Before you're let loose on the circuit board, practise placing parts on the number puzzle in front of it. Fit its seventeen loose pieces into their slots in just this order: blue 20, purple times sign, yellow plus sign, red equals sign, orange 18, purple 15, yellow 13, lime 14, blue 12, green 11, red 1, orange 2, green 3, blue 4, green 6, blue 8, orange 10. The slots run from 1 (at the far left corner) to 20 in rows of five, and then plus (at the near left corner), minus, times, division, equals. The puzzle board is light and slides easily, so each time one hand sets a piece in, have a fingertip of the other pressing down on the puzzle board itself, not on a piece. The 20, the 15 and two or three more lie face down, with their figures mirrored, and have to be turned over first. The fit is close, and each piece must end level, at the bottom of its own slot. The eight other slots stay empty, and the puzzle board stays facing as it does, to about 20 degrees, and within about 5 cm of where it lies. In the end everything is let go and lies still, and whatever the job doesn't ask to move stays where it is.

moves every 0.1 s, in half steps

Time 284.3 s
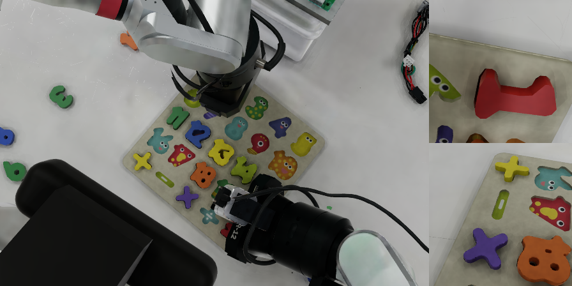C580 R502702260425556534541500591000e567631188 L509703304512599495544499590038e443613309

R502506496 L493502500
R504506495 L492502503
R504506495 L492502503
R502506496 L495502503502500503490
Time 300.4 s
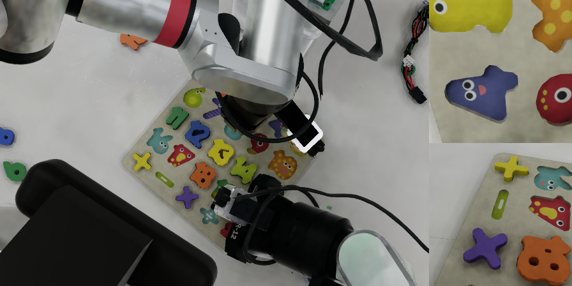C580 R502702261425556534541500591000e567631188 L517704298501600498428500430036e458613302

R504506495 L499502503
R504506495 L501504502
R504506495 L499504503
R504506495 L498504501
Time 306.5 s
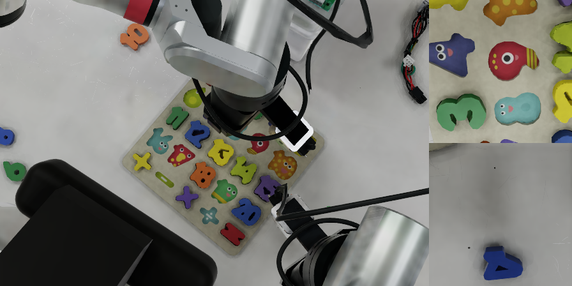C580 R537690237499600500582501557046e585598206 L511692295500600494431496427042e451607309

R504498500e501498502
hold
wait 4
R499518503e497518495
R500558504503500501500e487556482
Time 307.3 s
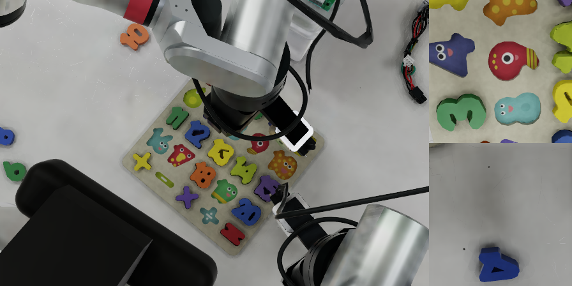C580 R538693238500600500582500557046e584600205 L511692295500600494431496427042e451607309

R502590499e476584465
R500578488498502501500e477572467
R497536492e488536484
R499508498
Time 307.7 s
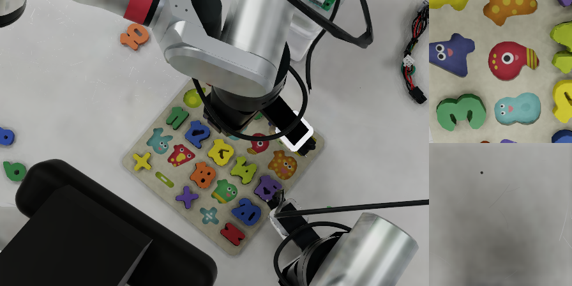C580 R538705237500600500582500557046e581611201 L511692295500600494431496427042e451607309

hold
hold
hold
hold
R501500502500500500474
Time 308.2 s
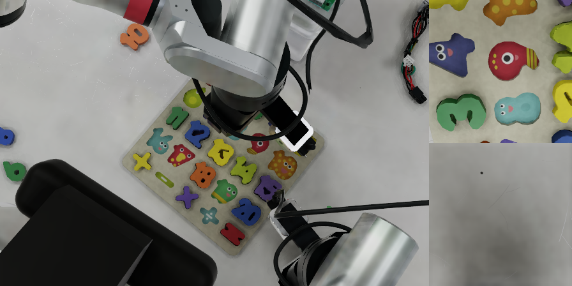C580 R538705237500600500582500557040e581611201 L511692295500600494431496427042e451607309

R501500502500502500474
R500500500500502500485
R500500500500500500489
R500500500500500500489
R500500500500500500489
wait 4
R500488500
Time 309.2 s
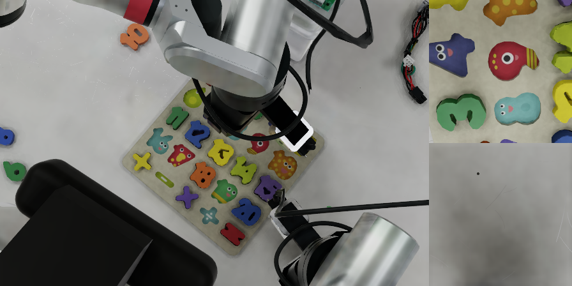C580 R538704237500600500582500557031e581611200 L511692295500600494431496427042e451607309

R500476500
R499454503
R499438503
R500432504
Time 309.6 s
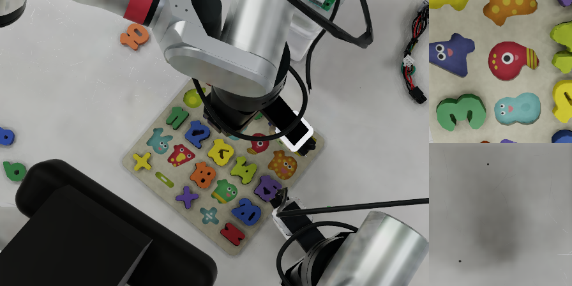C580 R538695237500600499583501556031e583606200 L511692295500600494431496427042e451607309

R500432504
R499460503
R499488503
hold
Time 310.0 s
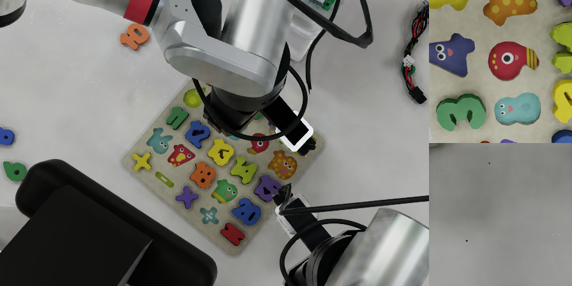C580 R538688237500600500583500556031e585602200 L511692295500600494431496427042e451607309

Re501494509
L497502495497498499500e496502500
L488506477487490501500e487510501
L476510454473480503500e474522500
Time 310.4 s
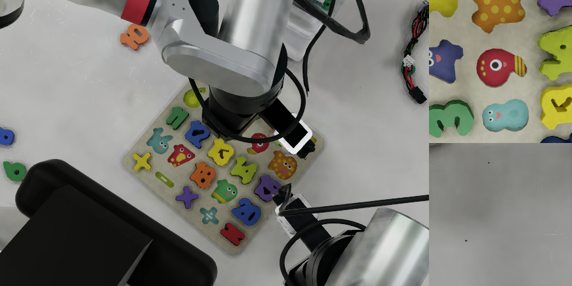C580 R538688237500600500583500556031e585601201 L509693291500599488435490425042e449609309

L466512434460470504500e460532499
L460508417449460506500e446538496
L458498411442452508500e435544494
L460484410435446510500e424546488
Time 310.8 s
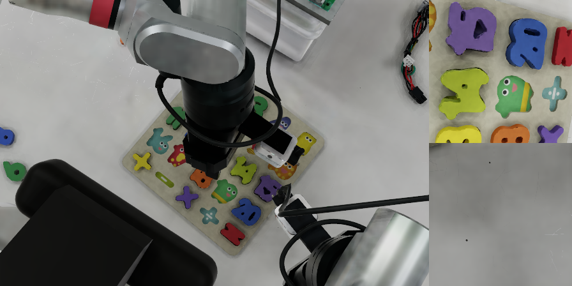C580 R538688237500600500582500557031e585601201 L502692274505587452460457419042e438616308

L464470416432440512500e414544483
L470456426429436514500e408542477
L476444447427434515500e404538471
L480436472428432517500e399530467
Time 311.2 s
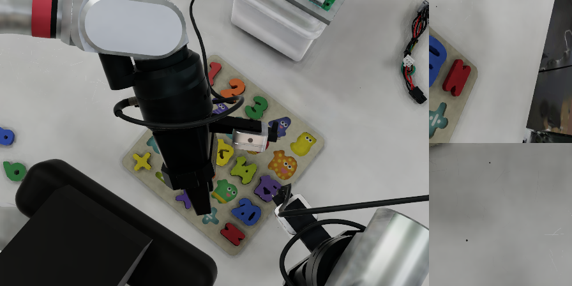C580 R538688237500600500582500557031e585601201 L497682260528554421500417444042e420624303

L481434496431434518500e398522462
L480434517432436516500e401512458
L477438535437438516500e405504458
L473446550441442516500e411496456
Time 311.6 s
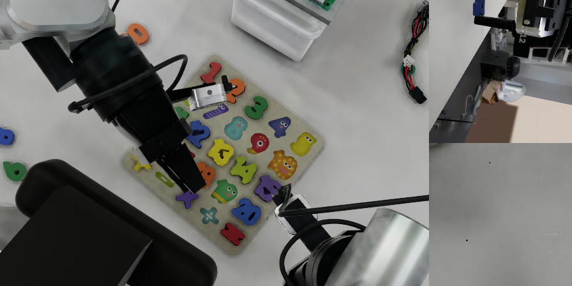C580 R538688237500600500582500557031e585601201 L494667264561520423526403495042e401626295

L470452557447448514500e422492459
L468460558454456513500e432486463
L469468555461462510500e444484467
L471478549469468507500e455486474
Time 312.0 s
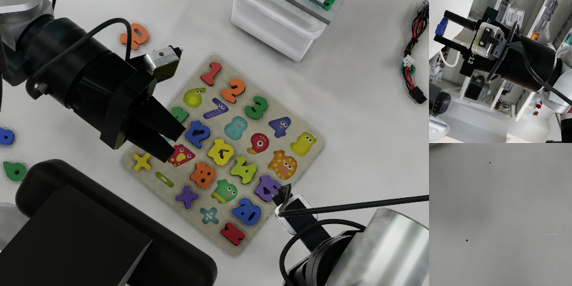C580 R538688237500600500582500557031e585601201 L488658275581503441528410534042e388624288

L476486537477478505500e467488481
L485494521486488504500e481492488
L494498509495494503500e491496494
hold
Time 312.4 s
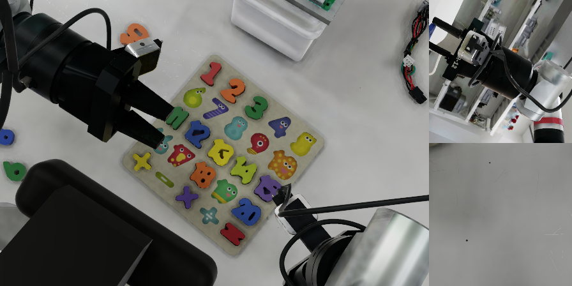C580 R538688237500600500582500557031e585601201 L486657279585500448527414544042e384623286

hold
hold
hold
R499500498e499500503
R491502494496498505490e498502501
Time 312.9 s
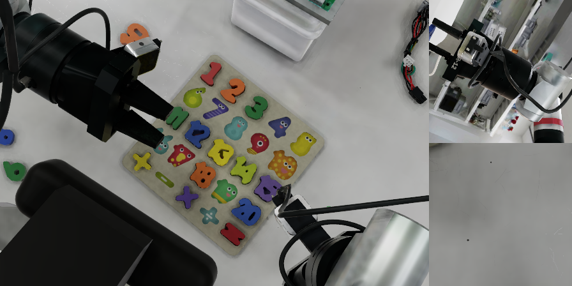C580 R537688237499600499582501557031e585601201 L486657279585500448527414544042e384623286

R483504487492494510490e497508499
R475508483490494514490e496512498
R463508478486492518490e494516499
R455508477484492524490e494518499
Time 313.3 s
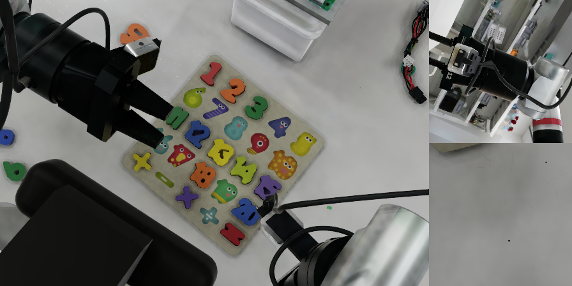C580 R531689232488599490578516561031e584603200 L486657279585500448527414544042e384622286

R446504475486492530490e494518494
R441500473485490533490e493520493
R432494479486492537490e491524494
R427488485489494542490e490526492
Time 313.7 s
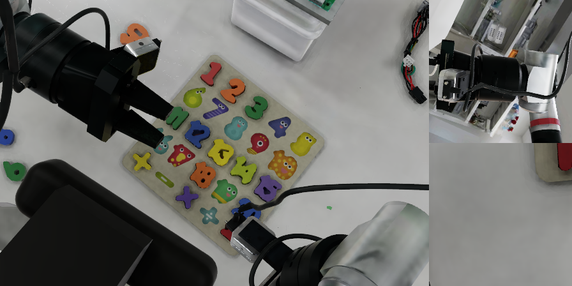C580 R518688227464591478565541564031e583608199 L486657279585500448527414544042e384622286

R425482490492496548490e490526488
R423474498496498550490e490526488
R424466510499502550490e488526489
R426460521503508550490e487528487
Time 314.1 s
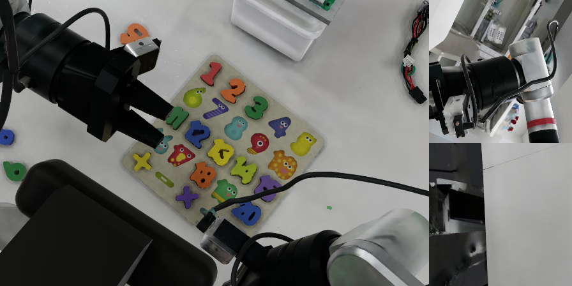C580 R501682228434571476544563564031e581613197 L486657279585500448527414544042e384622286

R433456533508512550490e488528484
R444452542510516550490e485528483
R454452555512520549490e485526483
R467452563513526544490e485526483
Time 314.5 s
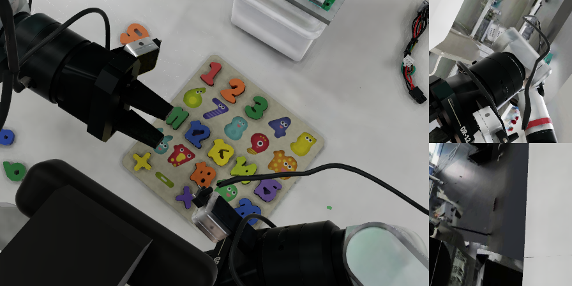C580 R490671237411544490527570566031e578618194 L486657279585500448527414544042e384622286

R478454570516530540490e484524482
R492458574518532536490e484524482
R505466575516534530490e484522482
R515472576514534526490e485522483
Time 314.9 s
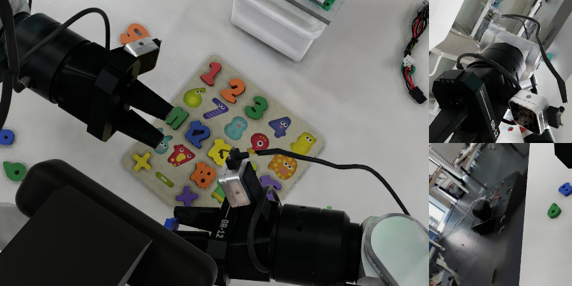C580 R489662252403519516525568569031e575622190 L486657279585500448527414544042e384622286

R523476571514534522490e485520483
R530482566513534518490e487516482
R533490557511534514490e488514484
R534496550507530512490e489512486
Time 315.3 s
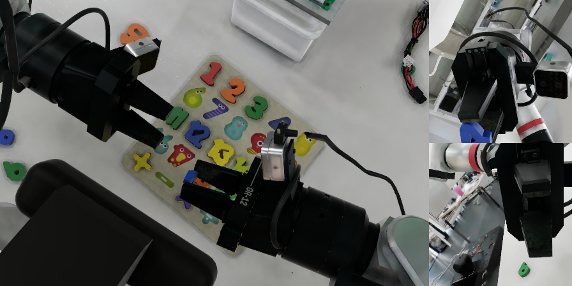C580 R495658265408505540533565569031e572625187 L486657279585500448527414544042e384622286

R533498541505524508490e488512489
R528500534503520505490e492510491
R522502524502516503490e493506493
R513502513501510502490e497504495
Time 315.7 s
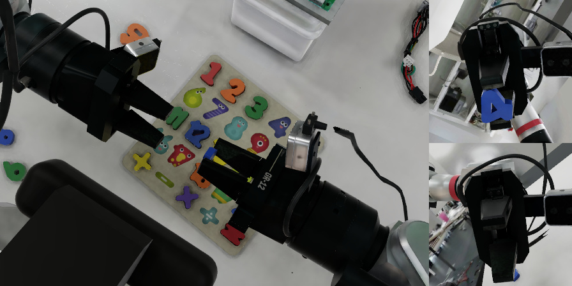C580 R500658272414500551540564566031e571627186 L486657279585500448527414544042e384622286

R506502506e499502498
hold
hold
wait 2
L530502484e514512503
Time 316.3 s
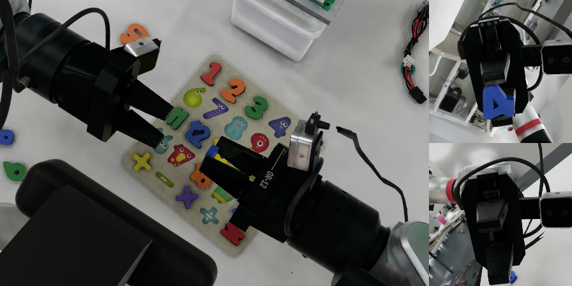C580 R500658272415500552540564565031e571627185 L487657279586501448527414544042e385623286

L582502451503500498500e542530507
L596494435504502495500e549536507
L553492460e531520504
L512498490
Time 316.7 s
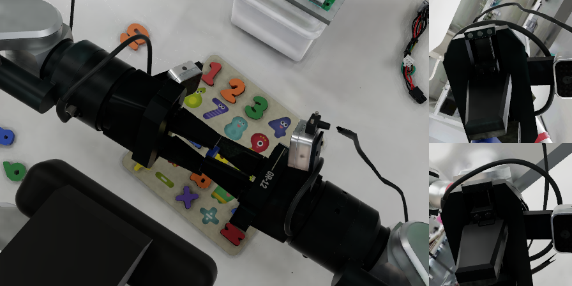C580 R500658272415500552540564565031e571627185 L500657271586500448526413542042e391627287

hold
hold
hold
L500500500500500500473
L500500500500500500473
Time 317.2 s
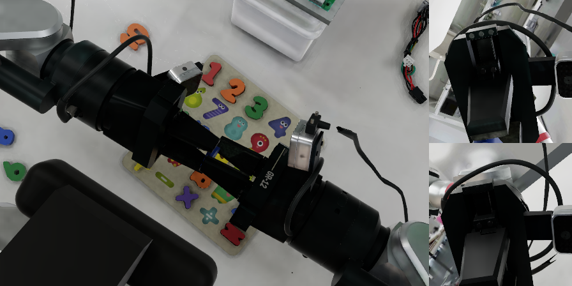C580 R500658272415500553540564565031e571627185 L500657271585500448526413542028e391627287

L500500500500500500485
L500500500500500500489
L500500500500500500489
L500500500500500500489
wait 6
R500500500500500500514
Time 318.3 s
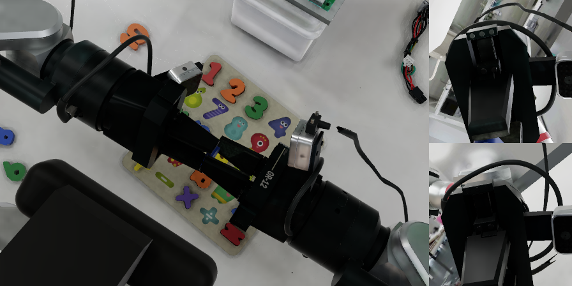C580 R500658272415500553540564565032e571627185 L500657271585500448526413542026e391627287

R500500500500500500508
hold
hold
hold
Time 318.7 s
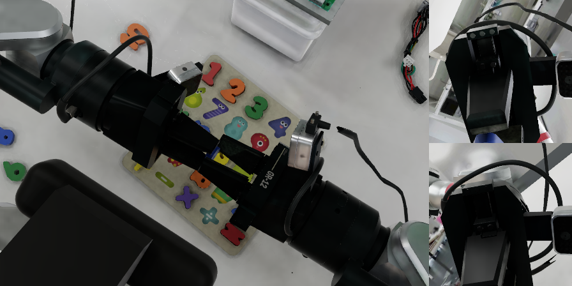C580 R500658272415500553540564565039e571627185 L499657271585501448526413542026e391627287

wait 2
R502500499 L498500501
R503500498 L497500502
R505500497 L497500502
R505500497 L495500503
R505500497 L494498506
R505498497 L496498505
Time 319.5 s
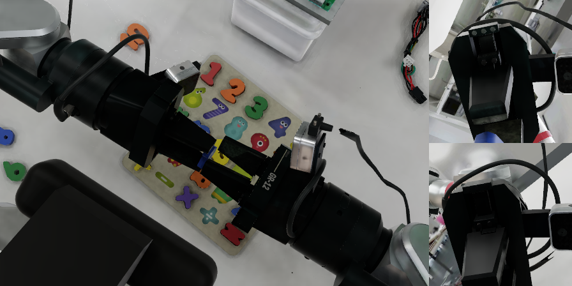C580 R501658272415500553540564565039e571627185 L499657271585501448526413542026e390627287

R505498497500500500461 L496498505
R505498497500500500461 L496498505
R504498495500498500475 L496498505
R504498495501498502495 L496500505
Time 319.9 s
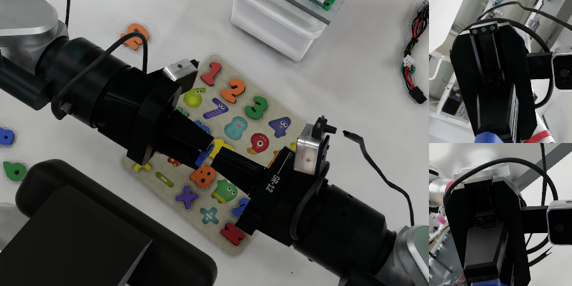C580 R502658271415500552540564565000e571626184 L498657272585501448526413542026e390627287

R505498497 L494500506
R506500499 L496498505
L498498504
hold
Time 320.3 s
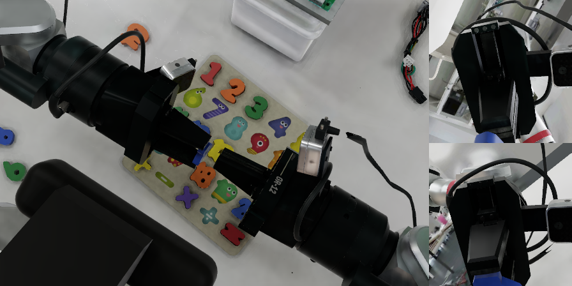C580 R503658271415500552540564565000e571626184 L497657272585501448526413542026e390626287

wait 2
R499502498501500497500e502498499
R493516493503496489500e500500500
R486534485504492481500e499502503
R482550483507490474500e496504505
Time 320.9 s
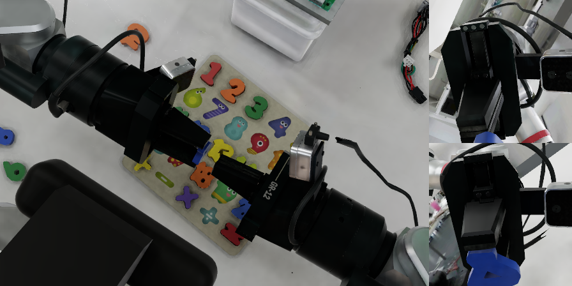C580 R501663269413507549544558568000e571626184 L497657272585501448526413542026e389626287

R480562479511486465500e495506508
R483572477513482461500e496506509
R491576478514482458500e495506510
R496580479516482454500e495506510
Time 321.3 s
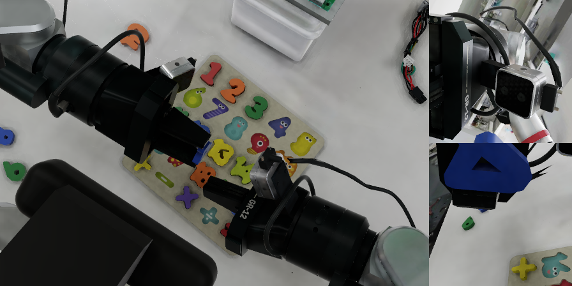C580 R499679264413529540549537579000e570628186 L497657272585501448526413542026e389626287

R501576483517482456500e495506510
R505572485517480459500e495508510
R510566489518482461500e495506510
R513556494516484466500e496504509
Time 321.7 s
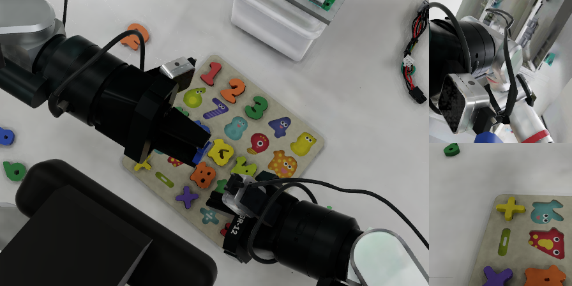C580 R501694261420550534545512588000e569629187 L497657272585501448526413542026e389626287

R511544495514486473500e496504509
R509532499511490479500e497504507
R504518500507494489500e498502504
R501506502504498495500e499502503
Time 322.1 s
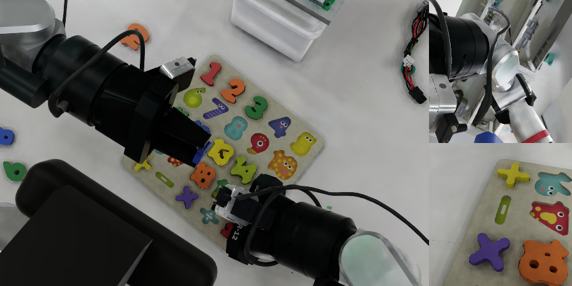C580 R503699260425557533541501591000e569629188 L497657272585501448526413542026e389626287

hold
hold
hold
hold
L499488498
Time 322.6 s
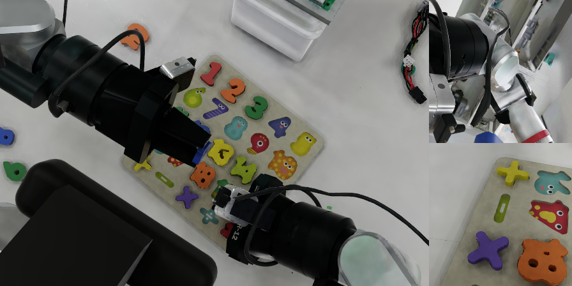C580 R503699260425557533541500591000e569629188 L497656272585501448526413542026e390626288

L501478497
L513450506509512504490
L526426512519524507490
L534412516528530506490
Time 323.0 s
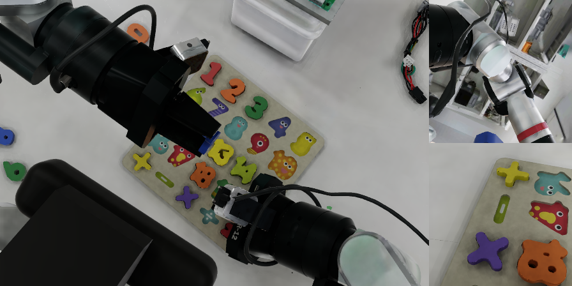C580 R503699260425557533541500591000e569629188 L500645274580507440533412533026e392618297

L533414515526530507490
L531414516526530507490
L531416516528530506490
L534416516528528506490
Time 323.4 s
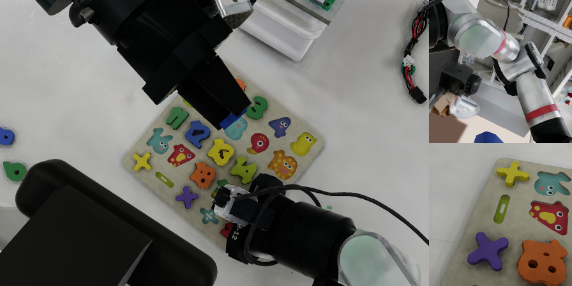C580 R503699260425557533541500591000e569629188 L506627277564522427543411511026e403605311

L535416518526528507490
L522450512517518504490
L510486505509506499490
L500506500
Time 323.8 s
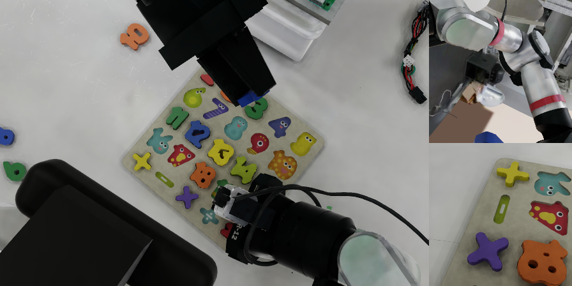C580 R503699260425557533541500591000e569629188 L510618279556530423546411499026e411598316

L500506500
L500504500
L500504500
hold
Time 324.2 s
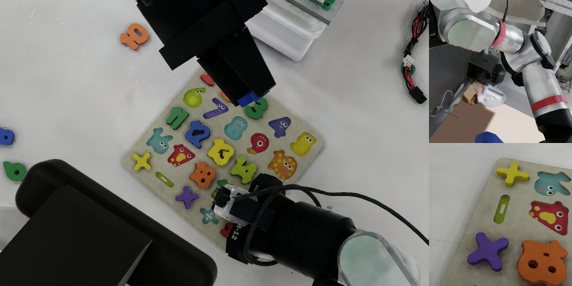C580 R503699260425557533541500591000e569629188 L510619279556531423546411498026e411598316

hold
L502508499e502502499
L506522499504500502490e507506500
L513544499510502505490e519512500
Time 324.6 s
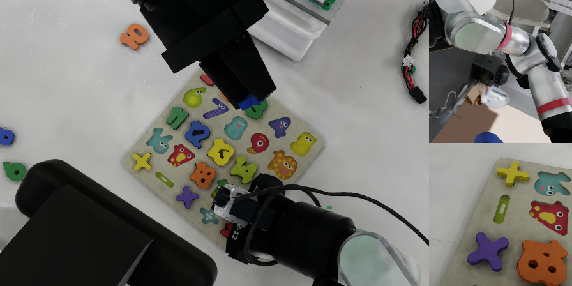C580 R503699260425557533541500591000e569629188 L510622279555534424547412495026e413599316

L518564498516504507490e529516501
L521582496520506509490e538520500
L523598495525508510490e546522497
L523610495531510511490e553524495
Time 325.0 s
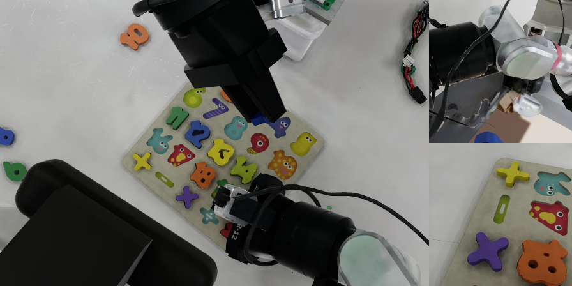C580 R503699260425557533541500591000e569629188 L514641279549550429552418478026e420603316

L523618495535514514490e560526493
L521624496537516514490e565526490
L517626497540518515490e567522486
L513622501543522513490e568520484
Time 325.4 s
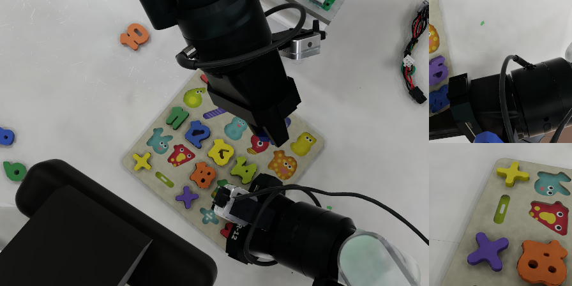C580 R503699260425557533541500591000e569629188 L518667279535574442555434449026e433608313

L513616506545524512490e568518481
L512606511547526511490e568516476
L511594517549526510490e564514474
L512580523548526508490e560510474
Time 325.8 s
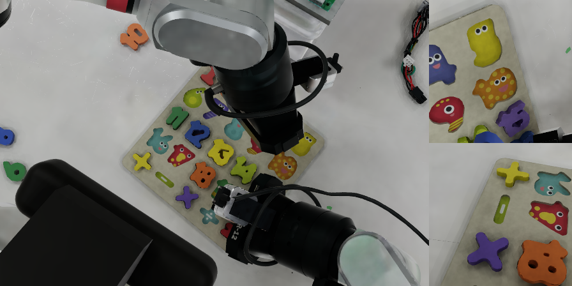C580 R503699260425557533541500591000e569629188 L520688283520592467547461421026e446611309

L514566526544526506490e554508473
L517552527540524503490e548506475
L518540524536522501490e542504476
L516528521529518501490e533502481
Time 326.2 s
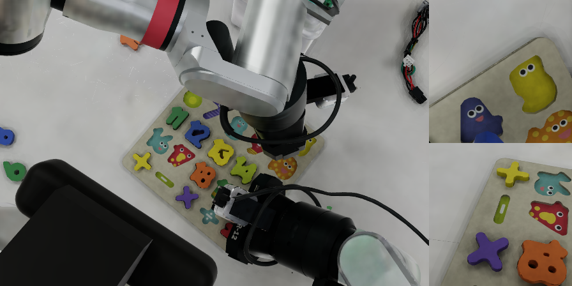C580 R503699260425557533541500591000e569629188 L523699288514599491533486407026e455612304

L512518516522512501490e524500485
L509508511513506501490e515500490
L505502504e507500496
hold
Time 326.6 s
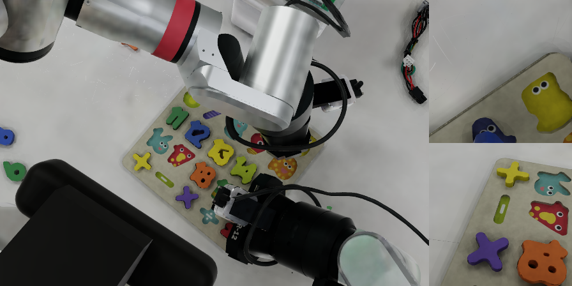C580 R503699260425557533541500591000e569629188 L525700290514599498529494405026e458612302

hold
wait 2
R500504500
R500506500
R502506499
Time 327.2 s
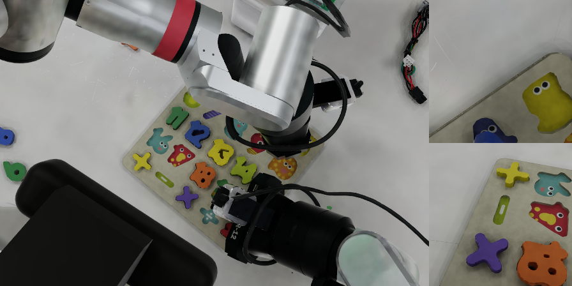C580 R502700260425557534540499591000e569630188 L525700290513599498529494405026e458612302

R502506499
R502506499
R502506499
R502506496
